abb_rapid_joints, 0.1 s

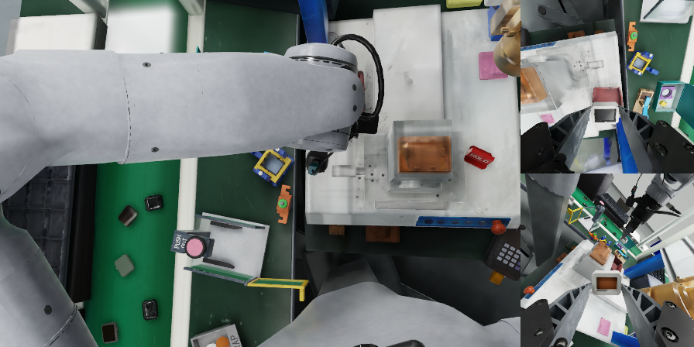R joints 51 -47 -153 -114 -26 -42 -74, 167 -338 250, 41 71 -58, 81 0 58, 41. L joints -25 -90 38 -108 6 -12 -43, 305 -72 189, 14 -8 -99, 47 88 -1, 41. Camera 136 -40 829, 20 15 -97, -31 -93 -21
T_ROB_R: MoveAbsJ [50.7,-47.3,-153.5,-114.3,-25.9,-42.1,-74.2], vmax, fine, tool0;
T_ROB_R: g_MoveTo 41.1;
T_ROB_L: MoveAbsJ [-25.0,-90.1,38.1,-108.3,6.5,-12.3,-43.3], vmax, fine, tool0;
T_ROB_L: g_MoveTo 41.1;

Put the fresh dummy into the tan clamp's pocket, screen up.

T_ROB_R: MoveAbsJ [49.6,-50.4,-149.3,-120.5,-18.8,-39.0,-69.0], vmax, fine, tool0;
T_ROB_R: g_MoveTo 0.0;
T_ROB_L: MoveAbsJ [-24.7,-83.0,45.2,-106.7,16.2,-19.1,-36.5], vmax, fine, tool0;
T_ROB_L: g_MoveTo 0.0;
